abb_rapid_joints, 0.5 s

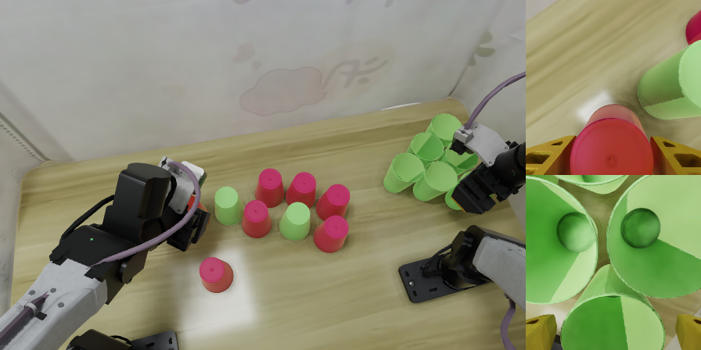R joints -34 57 40 -68 -6 -58, 133 -378 85, 12 4 -99, 42 -91 1, 76. L joints -35 65 32 -23 3 4, 225 141 74, 43 -37 -83, -64 -76 0, 45. Camera -5 61 713, 37 -10 -92, -25 -97 0
T_ROB_R: MoveAbsJ [-33.8,57.2,39.8,-68.2,-5.7,-58.4], vmax, fine, tool0;
T_ROB_R: g_MoveTo 76.5;
T_ROB_L: MoveAbsJ [-35.0,65.0,31.6,-22.7,3.5,3.9], vmax, fine, tool0;
T_ROB_L: g_MoveTo 45.1;

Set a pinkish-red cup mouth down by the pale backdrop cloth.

T_ROB_R: MoveAbsJ [-11.7,55.5,58.3,-87.2,-4.6,-35.4], vmax, fine, tool0;
T_ROB_R: g_MoveTo 77.9;
T_ROB_L: MoveAbsJ [-30.2,65.2,47.0,-36.7,8.2,11.0], vmax, fine, tool0;
T_ROB_L: g_MoveTo 34.6;
